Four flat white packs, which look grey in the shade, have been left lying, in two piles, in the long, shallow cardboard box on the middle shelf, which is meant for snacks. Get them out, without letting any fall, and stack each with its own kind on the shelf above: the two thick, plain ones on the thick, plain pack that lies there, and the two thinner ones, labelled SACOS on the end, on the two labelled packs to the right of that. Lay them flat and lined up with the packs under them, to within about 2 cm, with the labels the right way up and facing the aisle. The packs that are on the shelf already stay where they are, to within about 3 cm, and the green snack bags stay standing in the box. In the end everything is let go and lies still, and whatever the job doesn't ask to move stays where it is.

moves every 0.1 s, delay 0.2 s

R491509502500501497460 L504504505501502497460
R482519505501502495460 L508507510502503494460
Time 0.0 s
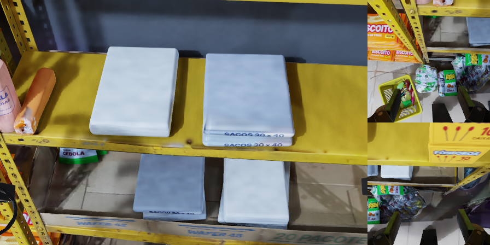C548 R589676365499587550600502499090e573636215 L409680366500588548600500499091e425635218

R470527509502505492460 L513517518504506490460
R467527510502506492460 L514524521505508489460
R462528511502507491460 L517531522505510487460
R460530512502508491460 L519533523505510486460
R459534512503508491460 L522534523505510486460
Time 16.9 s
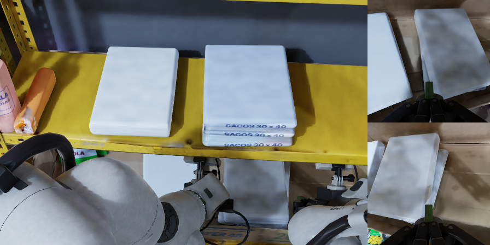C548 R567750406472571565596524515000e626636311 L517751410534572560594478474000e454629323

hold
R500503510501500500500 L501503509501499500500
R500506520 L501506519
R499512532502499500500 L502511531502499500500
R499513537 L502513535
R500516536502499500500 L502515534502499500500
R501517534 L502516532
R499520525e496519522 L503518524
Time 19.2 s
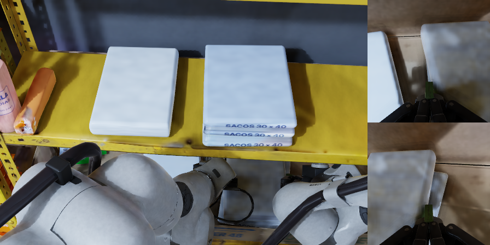C548 R565760430473568568596522515000e621647329 L521761432531570564595479476000e462644333

R488480489 L511478491500503499500
R488483489500500501500 L511481491
R487491493 L511489494
R488497496e493494499 L511495496
R488499499e493496501 L512497498
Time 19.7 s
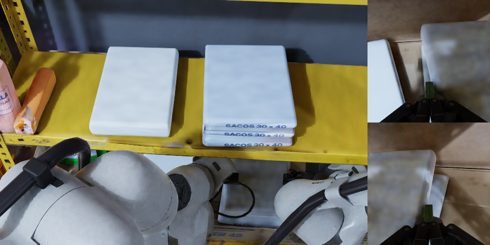C548 R565751426475568569597522513000e618638323 L521751429532570563594480474000e460637328

R488498499 L512497498
R488498499 L512497498
R488499499 L512497498
R488499499 L512497498
R488499499 L512497498
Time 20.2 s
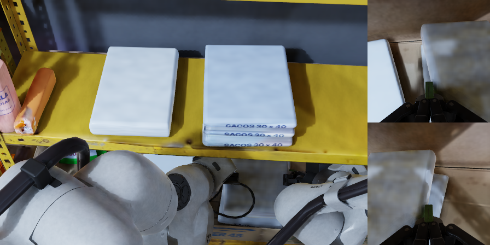C548 R565751426475568569597522514000e618637322 L521752429532570563594480474000e459636328

R488499499 L512497498
R488499499 L512497498
R488499499 L512497498
R488499499 L512497498
R488499499 L512497498
R487498490499497502500 L511496489500502498500
R487497481498496503500 L510495479499502497500
R484495469498494504500 L507493466498502496500
R481493464497493504500 L505490460498502496500
R474491458496492504500 L497489454496500496500
R469490455494491504500 L491489450495499497500
R461488454492491504500 L484486449493497498500
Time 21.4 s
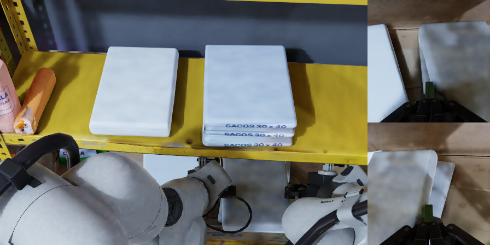C548 R561750412467569564594527519000e621634314 L518751414535572560594475475000e454629322

R458488455490492504500 L480485449492496499500
R454487457489493503500 L476484452490496500500
R453487458488494502500 L474483454488496500500
R452484459487495501500 L473481457487496500500
R452482459486496500500 L473478458488497500500
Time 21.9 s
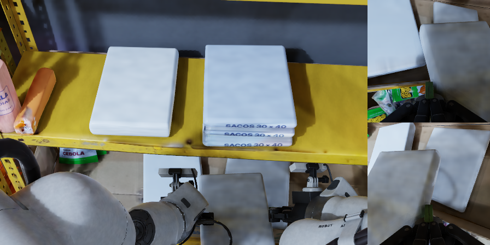C548 R544744392457576548590535525000e614623300 L500746390529581551596474488000e442616303

R455479462487497499500 L476475462489498501500
R457477464488498499500 L478474466489499501500
R459469467490499498500 L480466472490500501500
R461463469490500497500 L482460474491500501500
R462453471492501497500e490497446 L483452479493501502500
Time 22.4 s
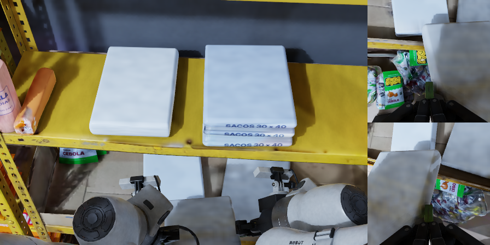C548 R526736377457584532590539520000e601613284 L483737373523591535597476498000e428609274

R463445473493502496500 L484448483494502502500
R469442478496503496500 L490443489497502501500
R472444482497503496500 L493441491498503501500e497520458
R474444485500503497500 L496439494500503501500e500518467
R475443486501503498500 L497439495501503501500
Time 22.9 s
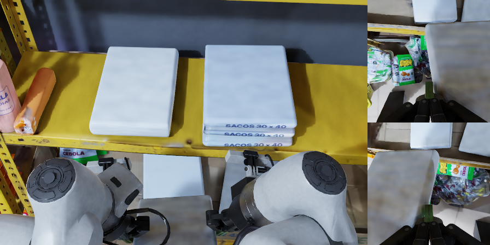C548 R513712367463590524593535512000e597613261 L469713365519595526598481499000e419617242

R477442488502503499500 L500439496503503500500
R478443488503502499500 L501440496503503499500
R477442491505502499500 L501439498505503498500
R477443491506502499500 L500440499506503497500
R477447496507502499500 L501443503508504496500
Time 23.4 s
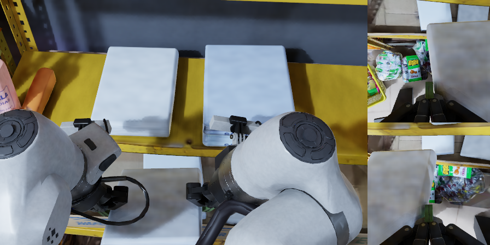C548 R506683364470590531595529508000e598616249 L462684363516594529599485494000e418625229

R477450499508502500500 L502447505509504497500
R478460507509502500500 L503458512510504497500
R479469511509501500500 L503466515510504497500
R478483520510501500500 L503479524511504496500
R478490526511501500500 L503486530512504496500
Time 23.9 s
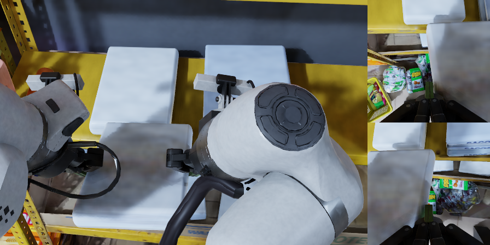C548 R501658366475585546597524507000e594617246 L457659368520588543598484487000e416627226

R478501536512501499500 L503499541512504497500
R478506543512502499500 L504505547512504496500
R479512551510501500500 L505510554511503496500
R480514553509500500500 L505511555510503497500
R481512554506499500500e467489539 L507509556507502498500
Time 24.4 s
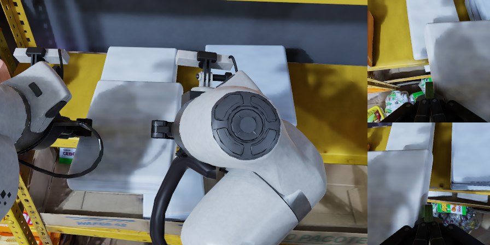C548 R496657387482574565598518507000e582612254 L452658390525576560597484480000e416621236

R482509554505499500500 L507506556505502498500
R483506554503498502500 L508503556503501498500
R483506554502497502500 L509503555502500499500
R484507547500496503500 L510503548500499501500
R484505541499495504500 L510501543500499501500
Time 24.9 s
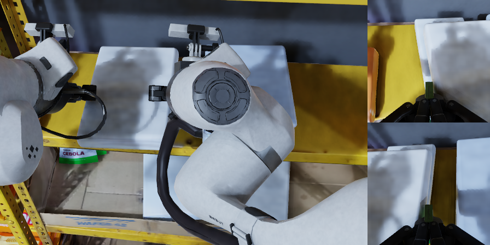C548 R495662414483569570598516508000e571609272 L450663416526571566597485479000e417611258

R484506529499494506500 L510502532499499502500
R485509521499495506500 L511505524499499502500
R486512511500496504500 L512508513
R487511505500497502500 L513509507
R487507499 L513505502
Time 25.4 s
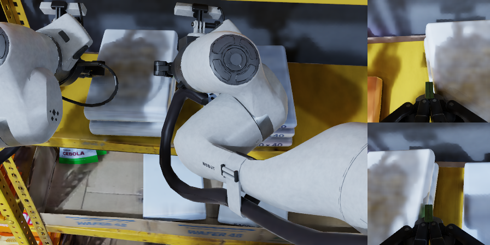C548 R495667433475569568597521514000e567609289 L450668435520573566598489483000e422608277

R487502497 L513500501
R487500497 L513498500
R487500497 L513498500
R487500497 L513498500
R487500497 L513498500
R487500497 L513498500
R487500497 L513498500
R487500497 L513498500
R487500497 L513498500
R487500497 L513498500
R487500497 L513498500
R487500497 L513498500
R493500496 L508498500
R497500496 L503498500
R502500496 L499498500
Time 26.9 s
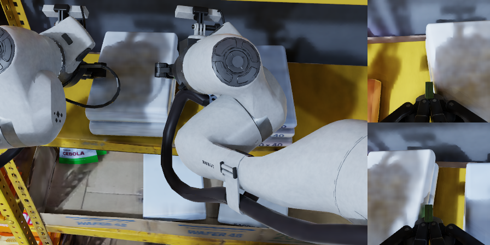C548 R494669433475569568597522514000e567610290 L450670435519572566598489483000e422608279

R506500498 L495498500
R507500487498499501500 L494497487499500499500
R503500475497499502500 L496496474497501499500
R501499457496497503500 L499496457496501499500
R505500451495497503500 L499497451495501499500
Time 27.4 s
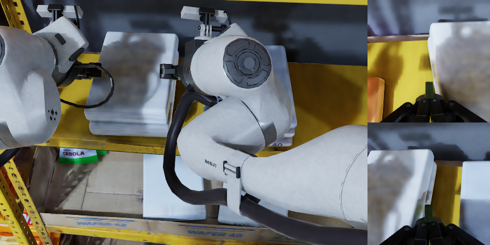C548 R496668430472569567596524516000e568609286 L448669433521573565598488483000e421608276

R509505445493496504500 L501503445494501499500
R510508442493496504500 L504506442493501499500
R512515444493496504500 L507513443493501499500
R515520447493497504500 L509517446493500499500
R517529456492497504500 L513527456493500499500
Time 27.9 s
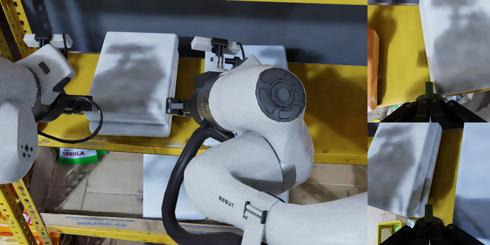C548 R498669404464572559593531518000e577609267 L448670407524579557597484482000e417612254

R519534462492497504500 L515532464494501500500
R523542472493498503500 L520540474495501500500
R525546477494499503500 L525544480495501500500
R528549484496499504500 L529547487497501500500
R529549487497499504500 L530547492498501499500
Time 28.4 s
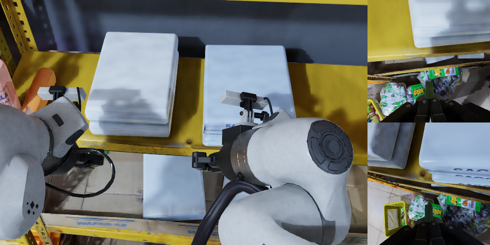C548 R510688383457577547590540517000e592613255 L456689385524585546597482483000e416617243

R531548491498499504500 L532547495
R531547492499499503500 L533547496
R529542495500499503500 L532541499
R526538496 L530537500501501500500
R523532498500499502500 L526530502
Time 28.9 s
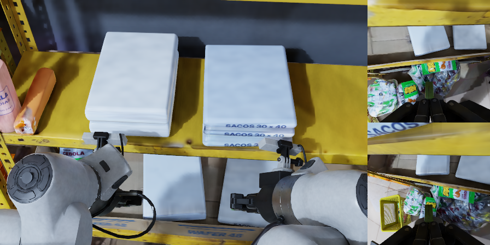C548 R524710378453576545588544516000e602615259 L470711381525586544597481482000e417613252

R522529499500499502500 L524528501501501499500
R526533502501499502500 L527531504502501499500
R530537503502500502500 L533536506503501499500
R533539507503500502500 L537538512504501499500
R532537511503500501500 L537536516504501499500
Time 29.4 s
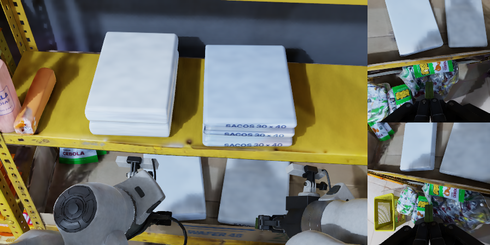C548 R538727377451574545587546517000e614619270 L483727381527585545596481480000e425609273

R533533519504501500500 L535531522505500500500
R535532523505502498500 L536530526505500501500
R532527531506503496500 L536525534506500501500
R531524537506504495500 L533521543507500501500
R524515538506504495500 L523514544507500501500
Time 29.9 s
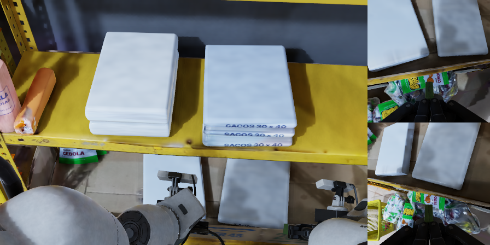C548 R556744384453571552588544518000e631631286 L503745389528581552596482477000e443615303

R518510534505504496500 L522509536506500501500e521523527
R512505525503503496500 L514502527505500501500
R509504520502502497500 L508501523503499501500
R504502510e499503509 L505501511
R503502503 L502501503
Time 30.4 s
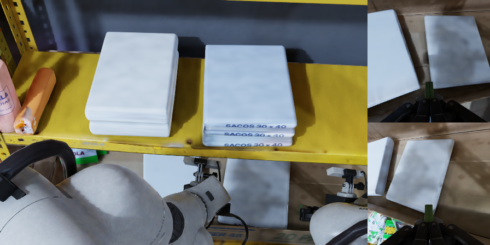C548 R567750400462570561592536516000e635639299 L514750407527575560596486475000e455626318

R501502498
hold
hold
hold
hold
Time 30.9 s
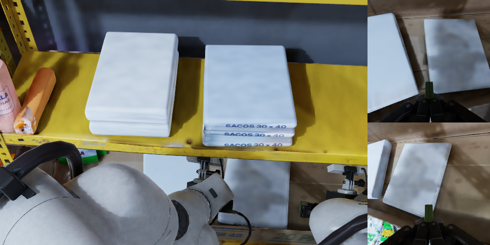C548 R568750402463569562592535516000e635640301 L515750409526575561596486475000e457628319

hold
R500505509501501499500 L501505510
R501511517501503499500 L503511521501501501500
R501518527501503499500 L505518532
R501521530502503499500 L506521535501501501500
